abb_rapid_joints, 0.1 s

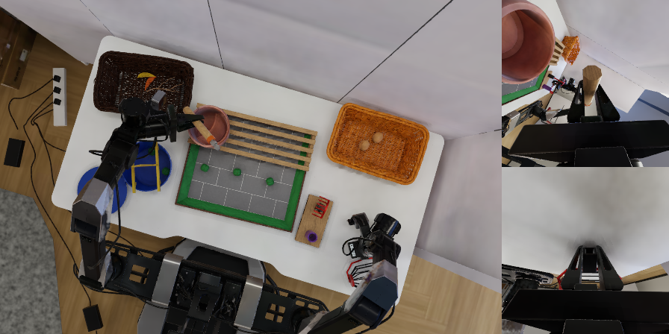R joints -17 128 -69 38 -7 -45, 287 -446 13, -14 -8 -99, 47 -88 0, 25. L joints -4 131 -103 2 -55 -91, 519 144 266, 42 -86 -28, 49 -4 87, 19. Camera 395 -37 1415, 3 1 -100, 27 -96 0
T_ROB_R: MoveAbsJ [-16.8,128.1,-68.9,38.5,-6.9,-45.4], vmax, fine, tool0;
T_ROB_R: g_MoveTo 24.9;
T_ROB_L: MoveAbsJ [-4.1,130.5,-103.1,2.2,-55.0,-91.4], vmax, fine, tool0;
T_ROB_L: g_MoveTo 18.9;

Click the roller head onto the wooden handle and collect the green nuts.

T_ROB_R: MoveAbsJ [-16.9,124.6,-73.0,45.4,-7.0,-45.6], vmax, fine, tool0;
T_ROB_R: g_MoveTo 0.4;
T_ROB_L: MoveAbsJ [-4.3,130.2,-103.1,2.2,-54.8,-91.3], vmax, fine, tool0;
T_ROB_L: g_MoveTo 0.4;
